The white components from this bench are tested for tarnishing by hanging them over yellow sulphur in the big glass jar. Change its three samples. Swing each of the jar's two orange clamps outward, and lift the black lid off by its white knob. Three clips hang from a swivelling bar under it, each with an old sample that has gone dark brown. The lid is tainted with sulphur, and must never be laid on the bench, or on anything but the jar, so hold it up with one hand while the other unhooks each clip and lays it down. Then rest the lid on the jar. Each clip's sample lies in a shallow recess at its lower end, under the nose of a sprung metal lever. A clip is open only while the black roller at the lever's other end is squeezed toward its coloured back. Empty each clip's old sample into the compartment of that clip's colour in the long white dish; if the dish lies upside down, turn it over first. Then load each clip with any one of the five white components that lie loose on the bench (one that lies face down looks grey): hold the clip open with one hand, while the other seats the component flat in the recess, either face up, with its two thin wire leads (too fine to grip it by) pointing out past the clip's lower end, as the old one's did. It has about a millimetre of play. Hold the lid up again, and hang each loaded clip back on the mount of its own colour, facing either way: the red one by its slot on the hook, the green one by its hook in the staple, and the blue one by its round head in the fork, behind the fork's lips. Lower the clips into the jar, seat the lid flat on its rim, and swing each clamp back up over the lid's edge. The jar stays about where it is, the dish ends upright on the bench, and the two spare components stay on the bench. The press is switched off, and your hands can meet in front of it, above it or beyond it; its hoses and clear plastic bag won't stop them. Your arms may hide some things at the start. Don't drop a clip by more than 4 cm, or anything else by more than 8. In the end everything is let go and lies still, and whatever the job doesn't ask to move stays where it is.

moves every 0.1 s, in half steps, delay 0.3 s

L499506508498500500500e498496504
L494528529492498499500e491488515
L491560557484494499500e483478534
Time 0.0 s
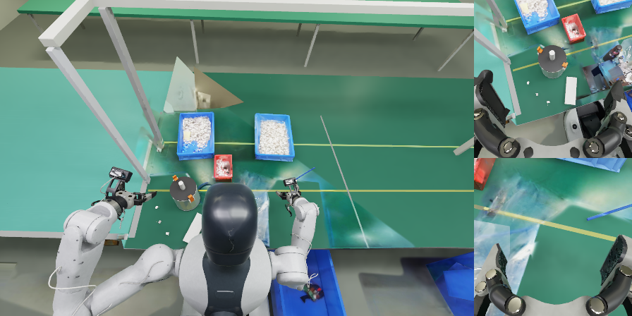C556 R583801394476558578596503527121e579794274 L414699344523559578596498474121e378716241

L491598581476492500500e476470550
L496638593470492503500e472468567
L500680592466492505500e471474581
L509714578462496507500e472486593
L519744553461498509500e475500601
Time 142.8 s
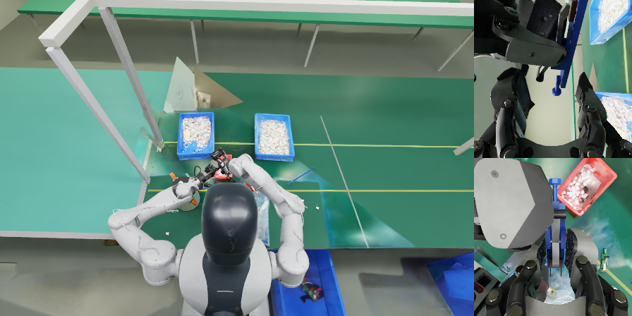C556 R489769408462583540571499570024e573749343 L485767413570498572498600504054e384744317

L503502508502498500492
L500506504502498500492
L498508502500498500494
L498510500
L498510500
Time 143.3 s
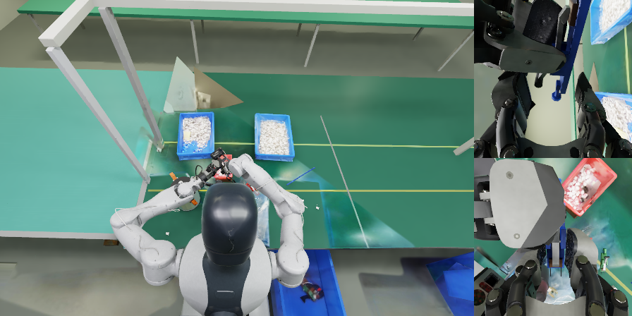C556 R489769408462583540571499570024e573749343 L487767415569498572498600505050e385745319

L498512500498500500487
L498512502498500500487
L498512500498500502478
L500512498498500502484
L500512496498500502483
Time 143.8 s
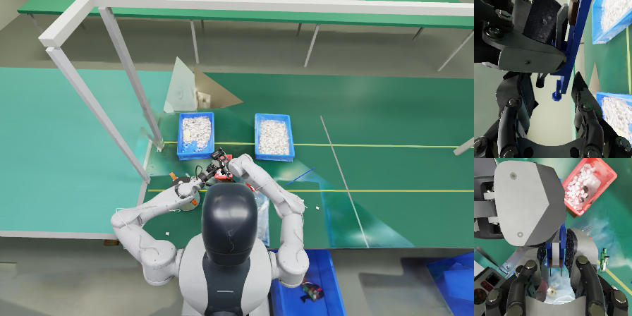C556 R489769408462583540571499570024e574749343 L486768415569497573499600506040e386745319

L502506498498500500490
L502504498498500500493
L502504498498502500495
L502504496498502500495
L502504496500500500495
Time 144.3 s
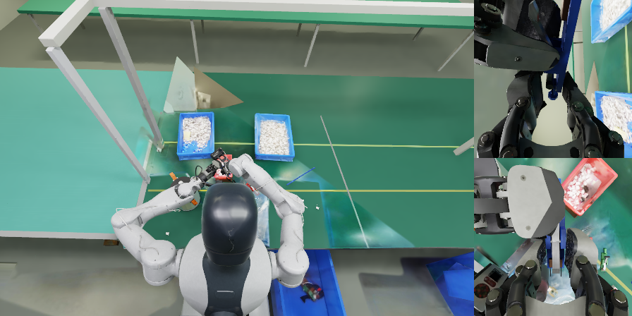C556 R489769408462583540571499570024e574749343 L486769415568497573499600505020e386745319

L502504496500500502505
L502504496
L504504496
L504504496
L504504496
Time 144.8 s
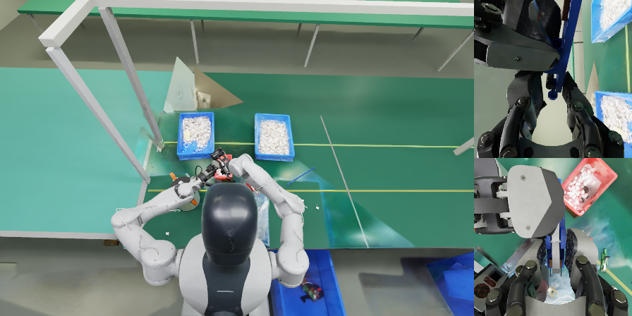C556 R489769408462583540571499570024e574749343 L486769415568497573499600505019e386745319

L504504496
L502504496
L502504496
L504504496
L504504498
L502504498
L502504498
L502504498
R500500500500500500507 L502504496
L502504496
L502504498
L504504498
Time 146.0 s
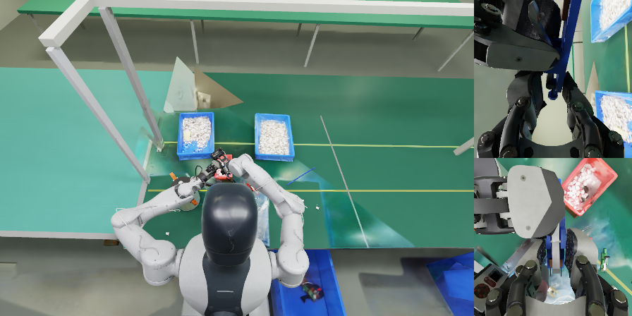C556 R489769408462583540571499570024e574749343 L486769415568498573498600505019e386745319

L502504498
R500500502500500500514 L502504498
R500500500500500500512 L502504498
R500500500498500498508
hold
R498502496
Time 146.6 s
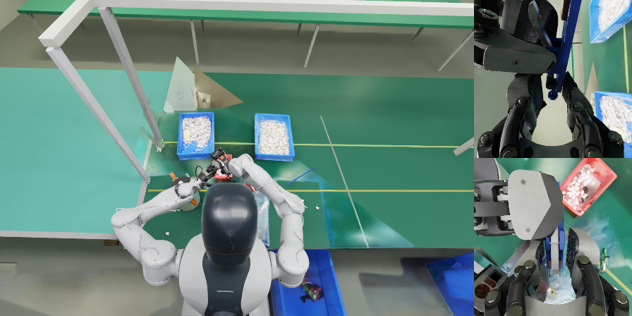C556 R489769408462583541572499570032e573749343 L486769415569498573498600505019e386745319

R498502496
R498502496 L500498500500500498490
R498502496
R498502496
R498502496
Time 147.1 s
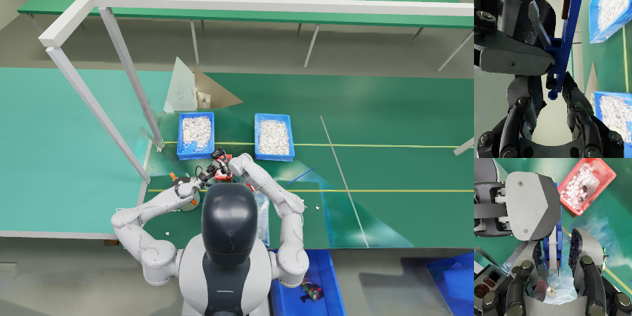C556 R490769409463584540572499569036e573749343 L486769415569498573498600504019e386745319

R498502496
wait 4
R511502487
R518504478500502502500
R524510478
R523510482e542480496
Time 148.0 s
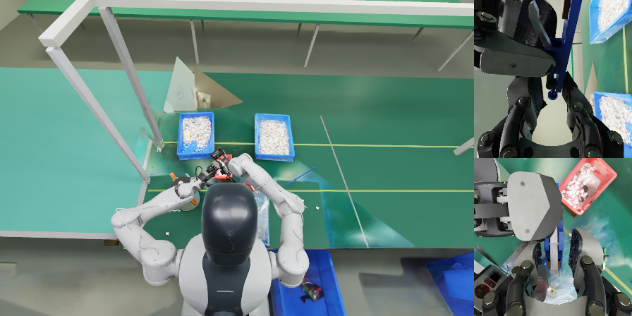C556 R489769408462583540571499570036e574749343 L486769415569498573498600504019e386746319

R519508486496500500500e542468500
R524504494
R520504496
R513504493
R513506491e528470500
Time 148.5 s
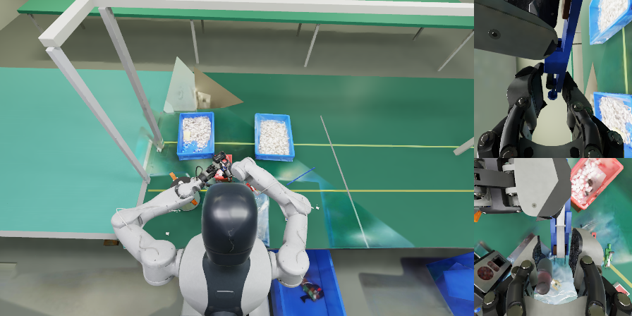C556 R492770403461583539571501570036e581747342 L486770415569498572499600504019e386746319

R513506491e532462499
R518500502
R510500503
R504502502
R504502502
